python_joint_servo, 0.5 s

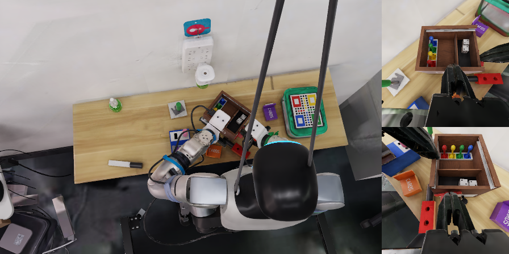R joints 0 -5 23 -4 -19 31 34, 232 -7 61, 45 61 -65, 80 -60 -1, 0. L joints -14 42 -42 -13 -39 32 6, 255 70 86, 57 -46 -68, -63 -78 1, 0. Camera -71 178 1220, 27 0 -96, 0 -100 0
right.servo_j([0.000, -0.094, 0.408, -0.068, -0.329, 0.548, 0.586])
right.gripper.move(0.000)
left.servo_j([-0.252, 0.736, -0.734, -0.227, -0.684, 0.555, 0.098])
left.gripper.move(0.000)

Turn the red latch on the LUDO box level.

right.servo_j([-0.002, -0.102, 0.401, -0.069, -0.322, 0.563, 0.587])
left.servo_j([-0.248, 0.740, -0.741, -0.230, -0.689, 0.581, 0.104])
